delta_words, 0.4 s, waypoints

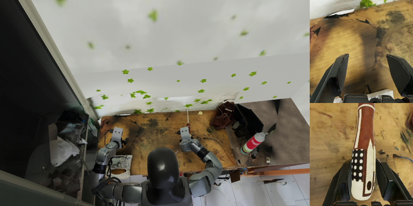R 202 1103 472, 28 76 59, 94 -35 1, 30. L -200 1010 443, 19 68 71, 97 0 -25, 57. Camera 1145, -1 83 56, 100 1 0

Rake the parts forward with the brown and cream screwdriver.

R right 31 up 6 away 5 ccw 2 tipright 3 close 30 L right 0 close 1
